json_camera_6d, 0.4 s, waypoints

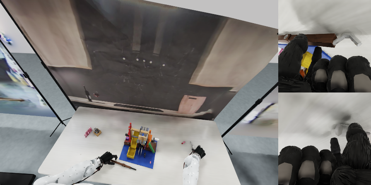R 532 540 1246, -14 1 99, -98 11 -14, 30, tips -7 -120 184, -10 -167 184, -4 -125 121, 9 -127 111, 20 -126 101. L -214 609 1157, 75 62 23, 28 -61 74, 24, tips 3 123 185, -2 165 184, 1 125 124, 13 124 111, 23 124 101. Camera 1274, 1 -71 -71
{"right": {"position": [0.532, 0.540, 1.246], "rotation": [0.113, 0.994, 0.008, -0.983, 0.113, -0.144], "gripper": 0.030, "thumb": [-0.007, -0.120, 0.184], "index": [-0.010, -0.167, 0.184], "middle": [-0.004, -0.125, 0.121], "ring": [0.009, -0.127, 0.111], "little": [0.020, -0.126, 0.101]}, "left": {"position": [-0.214, 0.609, 1.157], "rotation": [-0.600, 0.490, 0.633, 0.284, -0.609, 0.741], "gripper": 0.024, "thumb": [0.003, 0.123, 0.185], "index": [-0.002, 0.165, 0.184], "middle": [0.001, 0.125, 0.124], "ring": [0.013, 0.124, 0.111], "little": [0.023, 0.124, 0.101]}}

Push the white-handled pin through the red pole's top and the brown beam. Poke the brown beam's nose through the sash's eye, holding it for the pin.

{"right": {"position": [0.527, 0.540, 1.258], "rotation": [0.117, 0.993, 0.009, -0.982, 0.117, -0.150], "gripper": 0.034, "thumb": [-0.006, -0.121, 0.184], "index": [-0.010, -0.166, 0.183], "middle": [-0.004, -0.125, 0.121], "ring": [0.009, -0.127, 0.110], "little": [0.020, -0.126, 0.100]}, "left": {"position": [-0.206, 0.617, 1.160], "rotation": [-0.600, 0.492, 0.631, 0.283, -0.608, 0.742], "gripper": 0.028, "thumb": [0.003, 0.123, 0.185], "index": [-0.002, 0.165, 0.184], "middle": [0.001, 0.125, 0.124], "ring": [0.013, 0.124, 0.111], "little": [0.023, 0.124, 0.101]}}
